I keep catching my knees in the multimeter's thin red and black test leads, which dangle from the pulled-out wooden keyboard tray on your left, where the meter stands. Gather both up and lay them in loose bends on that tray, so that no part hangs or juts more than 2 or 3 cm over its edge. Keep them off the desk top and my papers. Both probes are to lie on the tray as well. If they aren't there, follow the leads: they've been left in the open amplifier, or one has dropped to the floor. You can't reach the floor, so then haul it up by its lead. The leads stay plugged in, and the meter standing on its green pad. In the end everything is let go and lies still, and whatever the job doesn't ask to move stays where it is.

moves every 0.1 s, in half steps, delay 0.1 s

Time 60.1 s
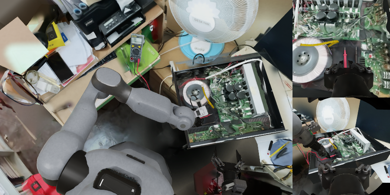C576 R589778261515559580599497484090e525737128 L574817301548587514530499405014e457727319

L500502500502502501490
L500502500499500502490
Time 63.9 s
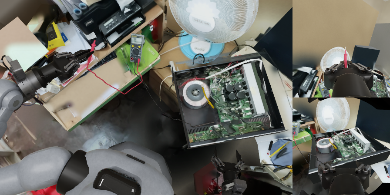C576 R589778261515559580599497484090e525737128 L452687337581515557559479422011e351685214

L378422511517476486490
L379422507519476487490
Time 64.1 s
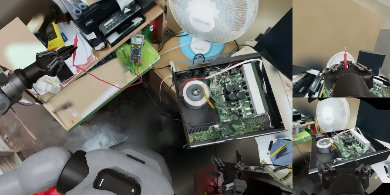C576 R589778261515559580599497484090e525737128 L440680338576509564564480426011e355686204

L377422505519476487490
L390428505516478488490e528510456
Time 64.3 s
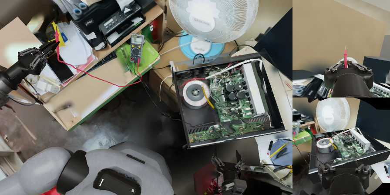C576 R589778261515559580599497484090e525737128 L428673339571501571569481431011e359689198

L401434504516480488490e522504467
L429454502512486493490
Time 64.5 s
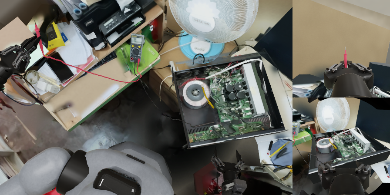C576 R589778261515559580599497484090e525737128 L417666339565494576574482435011e361690194

L450468500507490496490
L477482499505496497490
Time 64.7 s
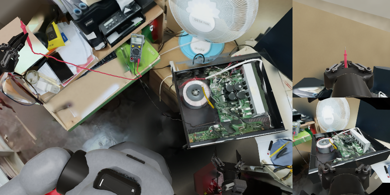C576 R589778261515559580599497484090e525737128 L411662340562491578576482438011e362690192

L492488498
L501494498
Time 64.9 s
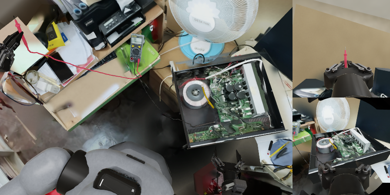C576 R589778261515559580599497484090e525737128 L409661340560489579577482439011e363690192

L501494498
L501494498
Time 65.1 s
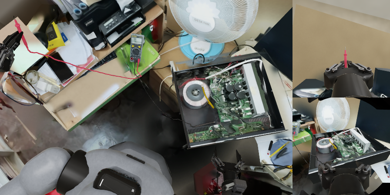C576 R589778261515559580599497484090e525737128 L408661340560489579577482439011e363691192

L501496498
L501496498
hold
